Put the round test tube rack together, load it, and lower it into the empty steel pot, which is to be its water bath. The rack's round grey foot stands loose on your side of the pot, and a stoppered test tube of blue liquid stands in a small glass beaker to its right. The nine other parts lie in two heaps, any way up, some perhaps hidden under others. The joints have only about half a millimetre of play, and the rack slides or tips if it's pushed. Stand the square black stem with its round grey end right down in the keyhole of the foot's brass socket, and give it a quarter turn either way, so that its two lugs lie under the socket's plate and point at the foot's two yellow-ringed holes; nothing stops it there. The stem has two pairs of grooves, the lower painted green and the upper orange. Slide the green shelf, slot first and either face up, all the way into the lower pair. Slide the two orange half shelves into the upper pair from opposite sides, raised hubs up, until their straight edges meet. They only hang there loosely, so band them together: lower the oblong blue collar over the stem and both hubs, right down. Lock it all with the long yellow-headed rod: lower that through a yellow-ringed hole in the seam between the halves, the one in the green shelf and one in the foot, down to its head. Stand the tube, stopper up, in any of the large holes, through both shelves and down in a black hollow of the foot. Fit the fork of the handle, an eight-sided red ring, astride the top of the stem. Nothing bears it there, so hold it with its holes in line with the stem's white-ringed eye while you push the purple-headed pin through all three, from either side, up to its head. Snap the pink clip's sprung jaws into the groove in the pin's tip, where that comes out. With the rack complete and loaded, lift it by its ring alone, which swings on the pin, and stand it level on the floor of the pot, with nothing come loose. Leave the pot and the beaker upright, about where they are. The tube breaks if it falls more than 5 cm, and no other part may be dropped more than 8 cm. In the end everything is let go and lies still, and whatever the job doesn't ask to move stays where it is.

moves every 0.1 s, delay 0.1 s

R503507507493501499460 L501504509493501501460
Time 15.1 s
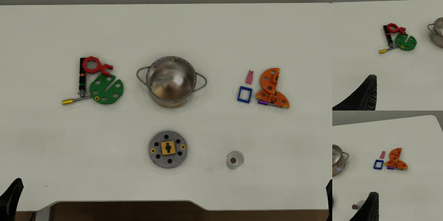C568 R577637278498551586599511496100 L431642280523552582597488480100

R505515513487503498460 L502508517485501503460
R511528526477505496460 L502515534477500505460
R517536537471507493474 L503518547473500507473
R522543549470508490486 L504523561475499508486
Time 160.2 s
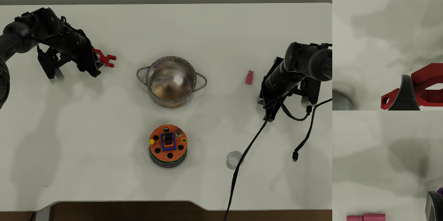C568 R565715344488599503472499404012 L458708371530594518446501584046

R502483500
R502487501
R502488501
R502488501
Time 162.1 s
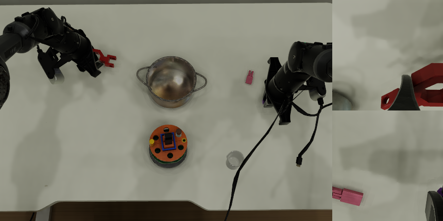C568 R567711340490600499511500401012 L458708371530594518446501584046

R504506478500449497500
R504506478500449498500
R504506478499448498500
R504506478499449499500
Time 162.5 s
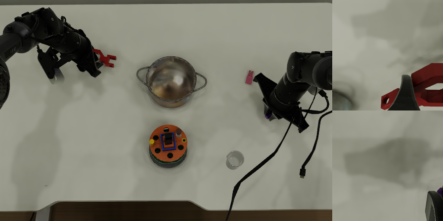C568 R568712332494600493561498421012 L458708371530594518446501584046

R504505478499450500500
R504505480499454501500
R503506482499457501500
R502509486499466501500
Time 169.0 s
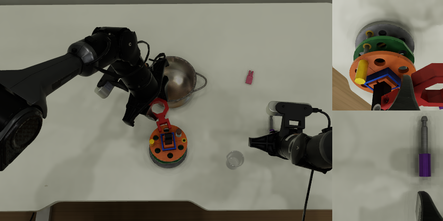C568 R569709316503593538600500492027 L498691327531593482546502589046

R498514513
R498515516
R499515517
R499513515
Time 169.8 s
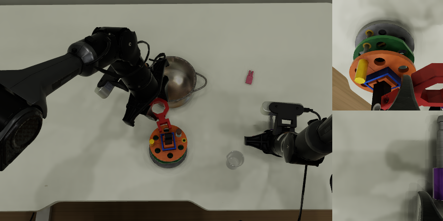C568 R569719320503593537600500492027 L498691327531593482546502589046

R500500508
R500500507
R500500506
R499500506
R500500506
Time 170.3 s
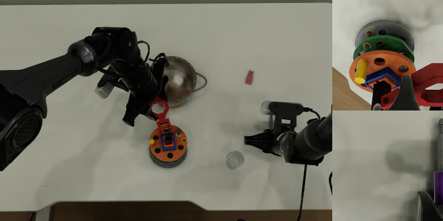C568 R569719321503593537600500492027 L498691327531593482546502589046

R500500504501500500494
R500500502500500500494
R500500501500500500488
R499500501500500500488
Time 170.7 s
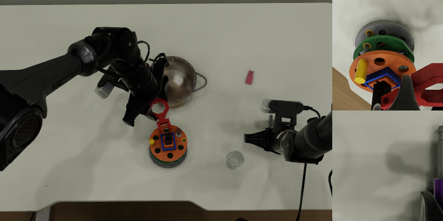C568 R569719322503592538600500492020 L498691327531593482546502589046

R499500500500500500490
R499500499499500500492
R499500499499500500493
R499500499499500500495
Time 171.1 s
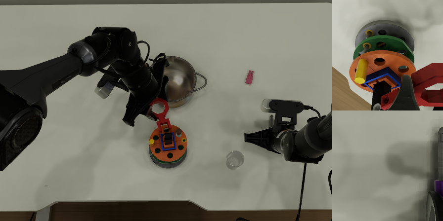C568 R569719322503592539600500492011 L498691327531593482546502589046

R499500499499500500495
R499497499499500500504
R499495499
R499489498
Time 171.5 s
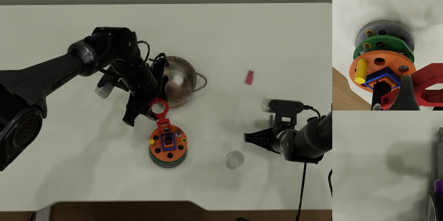C568 R569719322503592538600500492011 L498691327531593482546502589046

R499484498
R499478499
R499476499
R499477498
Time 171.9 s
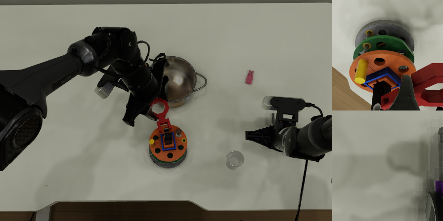C568 R569715323503593538600500491011 L498691327531593482546502589046

R499480497
R499486497
R499491497
R498495497
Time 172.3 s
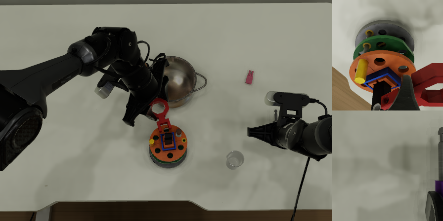C568 R569710323504593537600500491012 L498691327531593482546502589046

R498496498
R498496498
R499496498
R499497498
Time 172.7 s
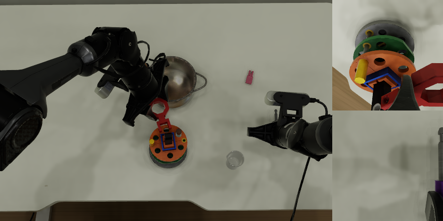C568 R569710323503593538600500491012 L498691327531593482546502589046

R499498498
hold
hold
hold
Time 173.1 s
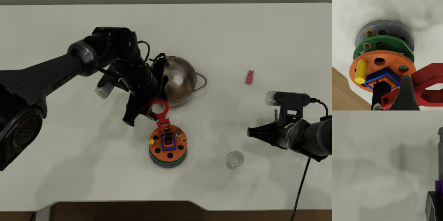C568 R569709322503593538600500491012 L498691327531593482546502589046

hold
hold
R497499501502493497500
R495497502503487495500
R490494504506477490500
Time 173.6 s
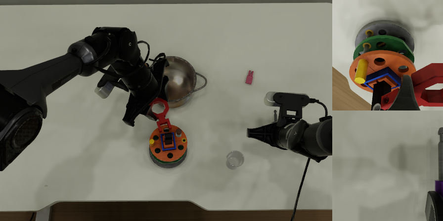C568 R568709322503593538600499494012 L498691327531593482546502589046

R486491507509470487500
R480488508512463484500
R476487509514459483500
R471485508516456483500
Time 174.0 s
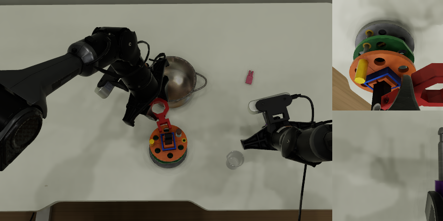C568 R563707323501589545595486527012 L498691327531593482546502589046

R468484507517455483500
R463482504518455484500
R460481502518456486500
R457481498519456487500
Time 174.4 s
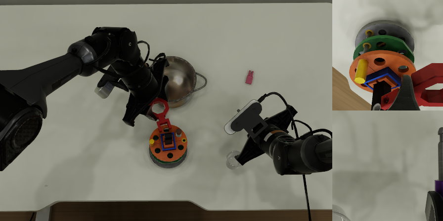C568 R552703323491582556567463565012 L498691327531593482546502589046

R454480495520456488500
R454480491520458490500
R455480488520460491500
R461482488517466494500
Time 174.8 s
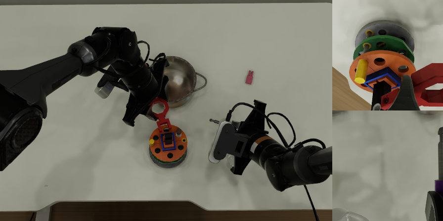C568 R538697321472574562524443579012 L498691327531593482546502589046

R466484488515471495500
R475488491511479498500
R481491493509485499500
R489493497506492500500
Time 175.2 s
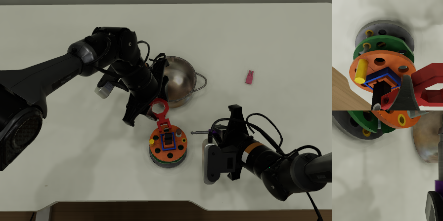C568 R528694317458568560496432574012 L498691327531593482546502589046

R493495500504496501500
R496496502502498501500
R497497502
R497497502
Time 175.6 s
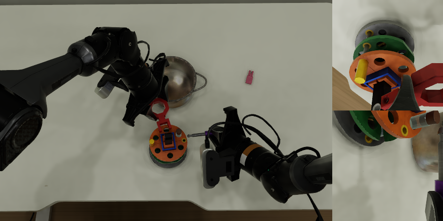C568 R526693316456567560492431571012 L498691327531593482546502589046

R498497502
R498497502
R498497502
R498498502
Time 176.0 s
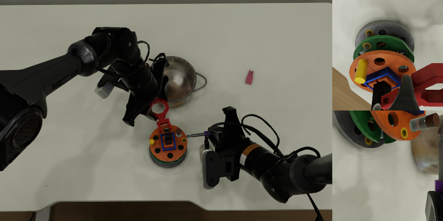C568 R526693316455566560491430571012 L498691327531593482546502589046

R499498502
hold
hold
hold
hold
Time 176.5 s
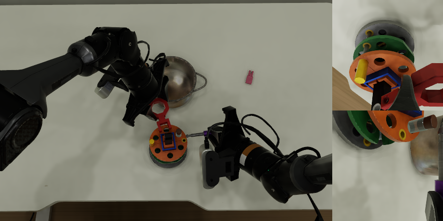C568 R526693316454566560491430571012 L498691327531593482546502589046

L501500498
L502500497501500499500
L502500497
L502500498
L502500498
L502500498
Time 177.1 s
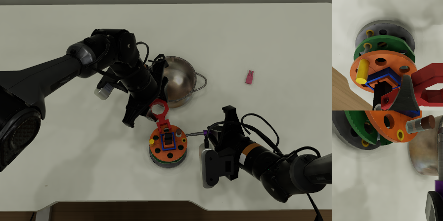C568 R526692316454566560492430571012 L498691327532593483545501589046

L502500499
L502499499
L502499498
L501500498
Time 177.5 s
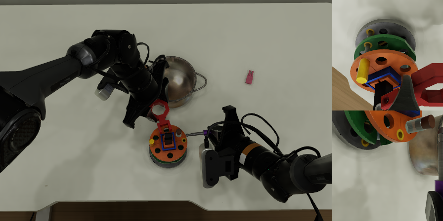C568 R526692316454566560492430571012 L498691326532593483546501589046

L501500497
L501500497
L502500498
L503501499
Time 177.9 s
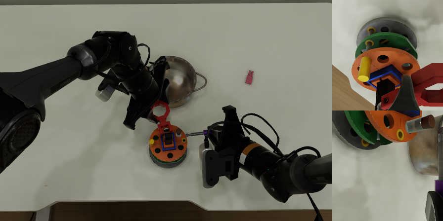C568 R526692316454566560492430571012 L499691325532593483546501589046

L504501499
L504501499500501500500
L503501499500502501500
L503501499499503501500
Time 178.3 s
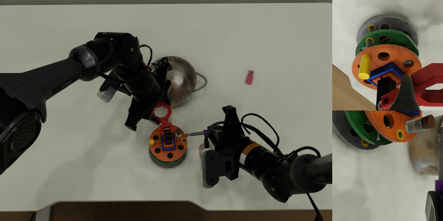C568 R526692316454566560492430571012 L500691325532593483547500588046

L502501500
L502501500
hold
hold
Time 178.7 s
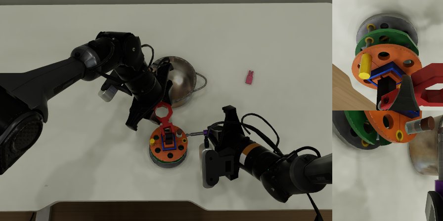C568 R526692316454566560492430571012 L500691325532593482548500588046

hold
hold
hold
hold
hold
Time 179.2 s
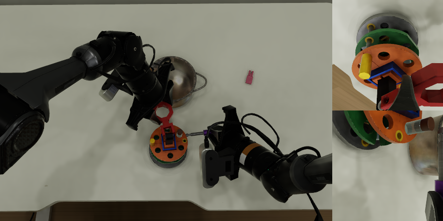C568 R526692316454566560492430571012 L501691325531593482549501587046

hold
hold
R497500499 L501501500500503500500
R495500499500501501500 L503501499500506500500
R493500499 L504500497500509500500
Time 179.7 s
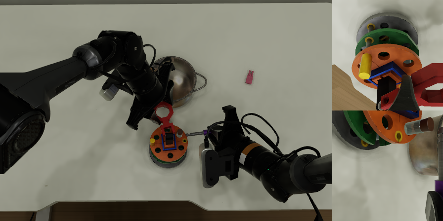C568 R525692317454565560492429570012 L501691325531593481550501587046

R491500499 L504500495500510500500
R493501500 L503501494500509500500
R493502499499501500500 L503501493499508500500
R494504498 L503501493499507500500
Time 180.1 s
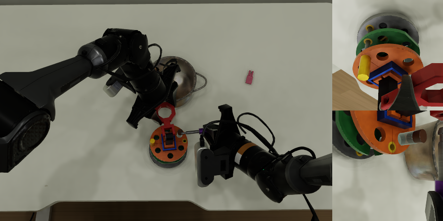C568 R523691317453564561494429570012 L502691324529593479558500582046

R496504498 L502500494499505500500
R498505498 L501500495499503500500
R500505498 L500500497
R500505498 L499499498
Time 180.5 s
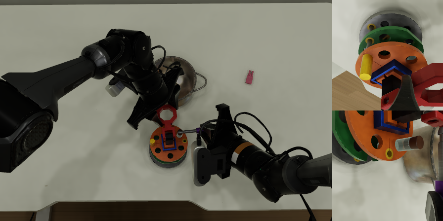C568 R521691317453564561495429570012 L502692323528593477562500579046

R500505498 L499500498
R500505498 L499500498
R500505498
R501504498
R500502499
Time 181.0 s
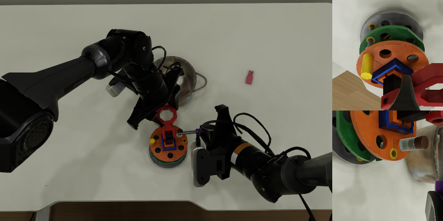C568 R521692317454565561494429571012 L502692323528593477562501579046

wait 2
R499500500
R498501499
R497501499
R496500499
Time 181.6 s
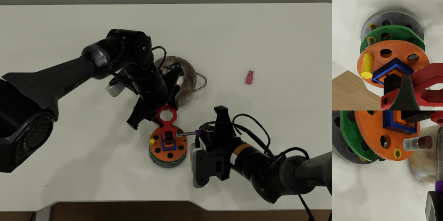C568 R521692316454565560493430571012 L502692323528593477562501578046

R495499500
R496499501
R496499501
R497500500
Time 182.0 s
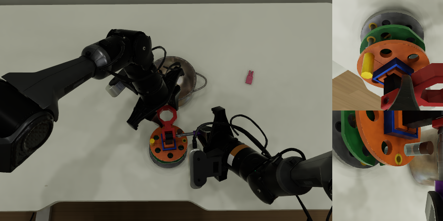C568 R520692316454565561493430571012 L502692323528593477562501578046

hold
hold
hold
hold
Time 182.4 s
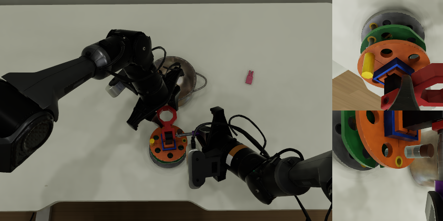C568 R519692316454565561493430571012 L502692322528593477562501578046

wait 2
R498499500
R497499499
R496500499
R495500499
R494500499
R492500498
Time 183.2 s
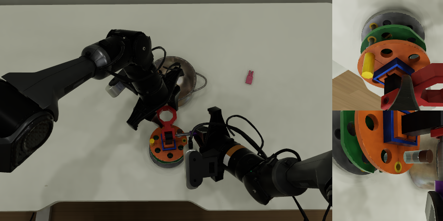C568 R518692316454565561493429571012 L502692322528593476562501578046

R492500499
R491500498
R494500499
R492500499
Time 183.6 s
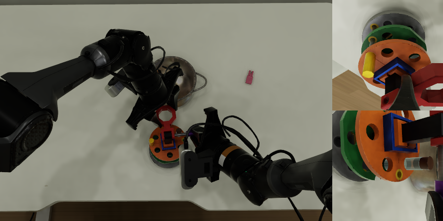C568 R516692316455565561494430571012 L502692323528593476562501578046

R492500499
R494500499
R494500498
R493500499
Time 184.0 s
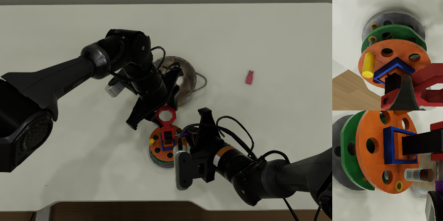C568 R513692315454565561493429571012 L502692323528593476562501578046

R494500499
R494500499
R493500499
R494500499
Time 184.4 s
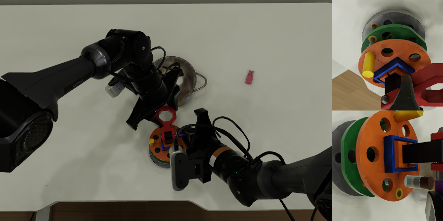C568 R511692315454565561493429571012 L502692322528593476562501578046

R495501499
R494500499
R496500499
R497500500
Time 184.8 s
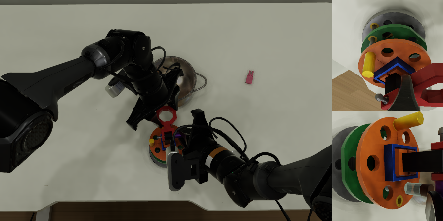C568 R510692315455565561494429571012 L502692322528593476562501578046

R497500500
R497500500
R497500500
R498500500
R498500499
R498500499
hold
R498500500500499500514
R498501499500499500510
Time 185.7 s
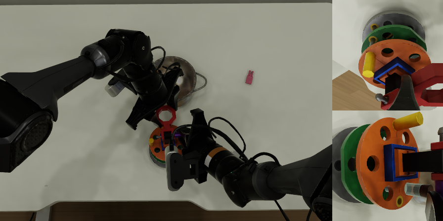C568 R509692315455565561494430571014 L502691322528593476563501578046

R499501499500500500505
R502501499
R503500500
R504500500
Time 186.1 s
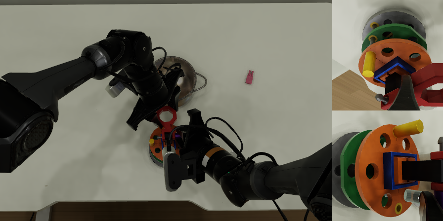C568 R508692315454565561493429571021 L502691322528593476563501578046

R505497498
R506494495
R508488489
R508482485 L499502502
R508481483 L499502502500500500514
R508483484 L499501501500500500513
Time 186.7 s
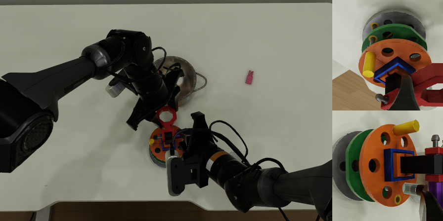C568 R510689312454565561493429571021 L502692322528593476563501578047

R506489489 L499496501501500500508
R504494494 L499491501
R502497497 L499486501
R502498498 L499483502
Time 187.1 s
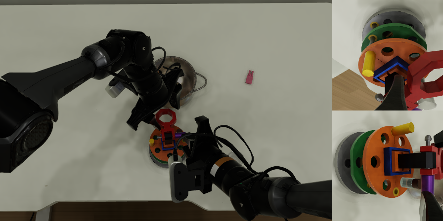C568 R511686309455565561494430571021 L502691322528593476562501579057

R501498498 L499483501
R501498499 L498485500
L498488499
L497489499
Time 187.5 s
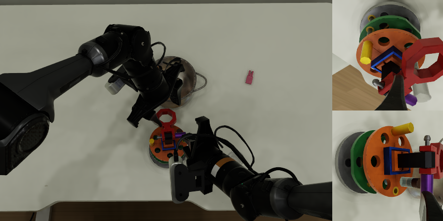C568 R511685308455565561494429571021 L503687323530593477561500579057

L497488499
L497487499
L498489499
L498492499
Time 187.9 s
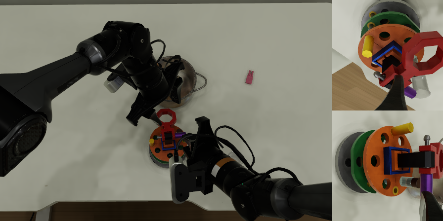C568 R511685308455565561494429571021 L503685323530593477561500579057

L498494499
L498495499
L498495499
L498496499
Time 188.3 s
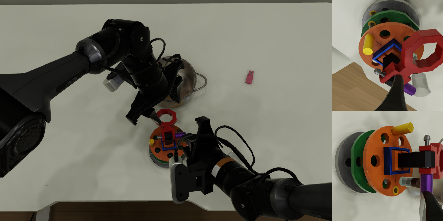C568 R511685308455565561494429571021 L503684323529593477561500579057

L499498499
hold
hold
hold
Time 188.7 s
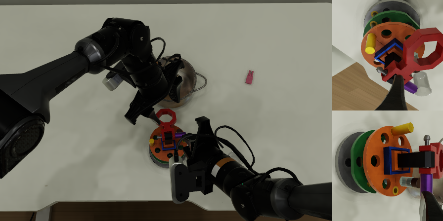C568 R511685308455565561494429571021 L502683323528593477562500578057

R506499507498507503511
R512498513496513505511
R523497523492525511506
R531497531490533515500
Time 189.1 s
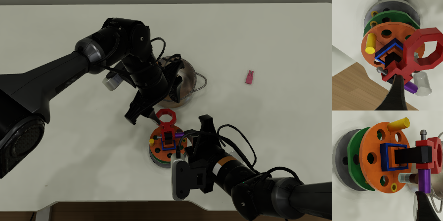C568 R513685310457565563500431572031 L502683323528593477562500578057

R538499537488541518500
R540501539487545520500
R541505540487547521500
R541510540488548522500
